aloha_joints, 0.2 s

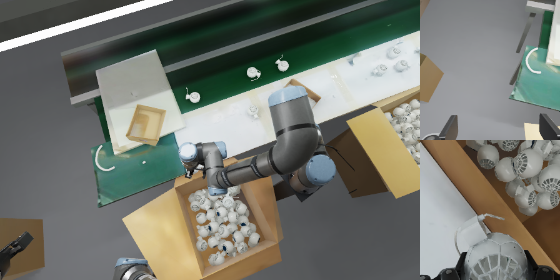R joints -27 -117 -116 -37 90 -158, 359 -63 84, 0 0 -100, -65 76 0, 63. L joints -44 -53 -110 -86 70 41, 372 537 544, 49 0 -87, 2 -100 1, 87. Camera 81 22 1379, 26 -18 -95, -57 -82 0
[-0.761, -0.919, -1.928, -1.495, 1.216, 0.708, 1.00, -0.475, -2.050, -2.019, -0.643, 1.570, -2.757, 0.72]

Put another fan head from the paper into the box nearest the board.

[-0.761, -0.919, -1.928, -1.495, 1.216, 0.708, 1.00, -0.231, -2.003, -2.071, -0.638, 1.570, -2.780, 0.25]
